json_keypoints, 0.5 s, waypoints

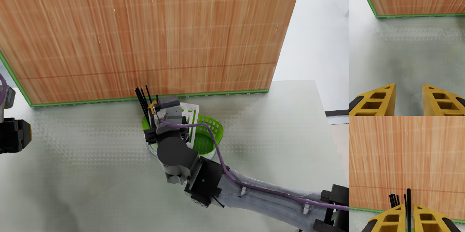R 342 47 283, 97 22 -7, 21 -98 -7, 4. L 276 358 311, 48 1 -88, 0 -100 -1, 25. Camera 32 22 849, 44 -2 -90, -5 -100 -1
{"right": {"points": [225.5, 20.6, 290.8, 339.9, 58.1, 283.4, 344.9, 35.0, 281.8]}, "left": {"points": [218.6, 357.1, 417.0, 275.7, 335.5, 311.3, 275.6, 380.5, 311.6]}}

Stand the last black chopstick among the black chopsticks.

{"right": {"points": [227.4, 24.2, 255.7, 341.8, 60.4, 245.7, 346.2, 40.9, 244.7]}, "left": {"points": [217.9, 356.9, 416.0, 275.2, 335.3, 310.2, 274.9, 381.1, 310.6]}}
